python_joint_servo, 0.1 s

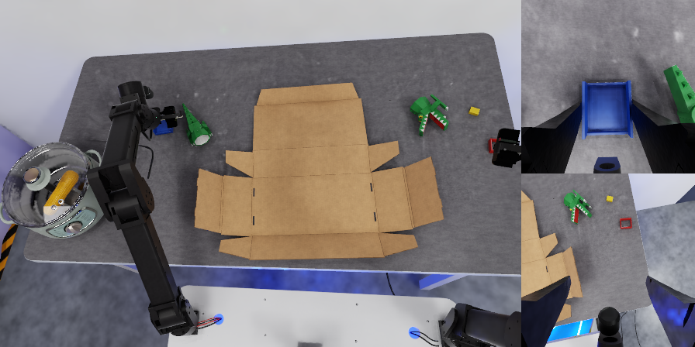R joints -15 83 105 -86 -1 -3, 286 -381 315, 43 -10 -89, -22 -98 1, 88. L joints 15 140 116 -37 4 7, 564 452 27, 48 6 -88, 13 -99 0, 55. Camera -13 2 944, 40 14 -91, 4 -99 -13
right.servo_j([-0.266, 1.447, 1.836, -1.499, -0.019, -0.044])
right.gripper.move(0.088)
left.servo_j([0.268, 2.441, 2.018, -0.651, 0.073, 0.121])
left.gripper.move(0.055)

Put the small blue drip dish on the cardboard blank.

left.servo_j([0.267, 2.441, 2.018, -0.650, 0.073, 0.121])
left.gripper.move(0.015)
